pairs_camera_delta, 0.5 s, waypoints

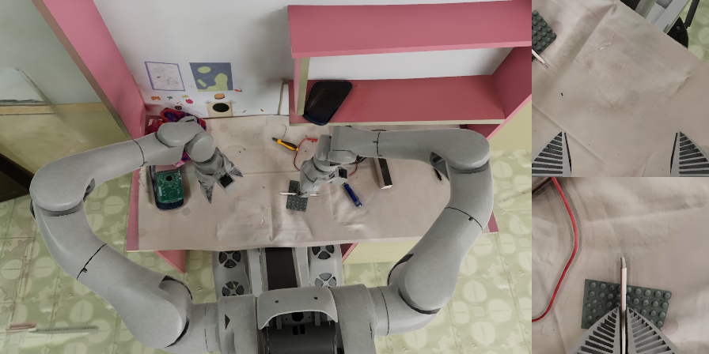R 115 53 1319, -20 38 90, -5 92 -39, 5. L -132 34 1242, 12 39 91, -76 63 -16, 119. Camera 1258, -2 -40 -92

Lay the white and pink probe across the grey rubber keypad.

R: position x=-2 y=+6 z=+4 rotation rx=-0.2 ry=-0.2 rz=+0.0 grip=+32 | L: position x=+0 y=+0 z=+0 rotation rx=+0.1 ry=-0.4 rz=+0.3
